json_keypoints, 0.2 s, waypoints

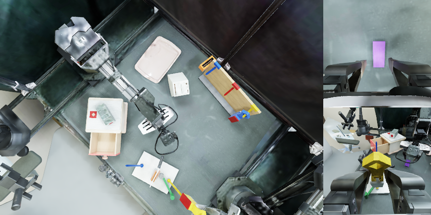R -128 -270 260, -26 90 -34, 96 27 -2, 22. L -2 43 47, 0 -2 -100, -97 22 -1, 41. Camera -29 -15 885, 11 10 -99, 69 -72 0
{"right": {"points": [-96.0, -379.0, 300.6, -147.6, -276.1, 260.6, -107.4, -264.7, 259.8]}, "left": {"points": [-2.0, 45.3, 166.8, -31.3, 50.1, 46.6, 28.2, 36.5, 47.0]}}

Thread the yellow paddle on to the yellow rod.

{"right": {"points": [-99.3, -377.5, 296.7, -140.2, -271.6, 256.4, -120.9, -266.2, 256.0]}, "left": {"points": [-1.8, 45.5, 166.8, -31.9, 50.0, 46.6, 28.8, 36.6, 47.0]}}
